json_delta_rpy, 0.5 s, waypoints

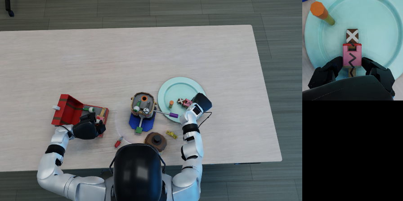R 375 -235 29, 9 26 -96, 87 -49 -5, 33, tips -10 62 131, -11 102 129, -47 40 57. L 286 198 101, 72 -20 -66, -25 -97 2, 30, tips 3 64 123, 3 103 129, 45 46 56. Camera 28 -32 1064, 34 -1 -94, -1 -100 1

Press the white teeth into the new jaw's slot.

{"right": {"position": {"x": 2.9, "y": 0.0, "z": -1.3}, "rotation": {"roll": -0.6, "pitch": -0.6, "yaw": 0.5}, "grip": 0.00, "thumb": {"thumb_x": 0.0, "thumb_y": 0.1, "thumb_z": 0.0}, "index": {"index_x": -0.1, "index_y": 0.3, "index_z": 0.1}}, "left": {"position": {"x": -0.3, "y": 1.1, "z": -1.0}, "rotation": {"roll": 0.6, "pitch": -0.3, "yaw": 0.0}, "grip": 0.00, "thumb": {"thumb_x": 0.0, "thumb_y": -0.1, "thumb_z": 0.0}, "index": {"index_x": 0.0, "index_y": 0.2, "index_z": 0.0}}}
